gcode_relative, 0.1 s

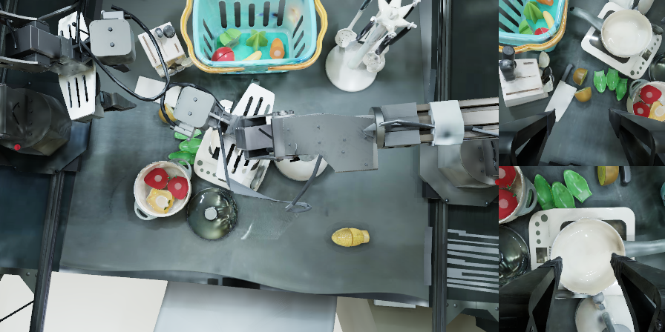R -16 49 157, 17 38 -91, 95 -29 6, 45. L 50 226 194, 10 -39 -91, -97 -25 0, 60. Camera -131 9 724, 11 0 -99, 7 -100 1

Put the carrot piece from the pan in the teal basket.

T1 G91 G1 X-13.0 Y2.3 Z-4.3 A0.7 B0.2 C2.8 S45.2
T2 G91 G1 X1.0 Y-4.7 Z-5.1 A-0.3 B-0.1 C3.0 S59.5
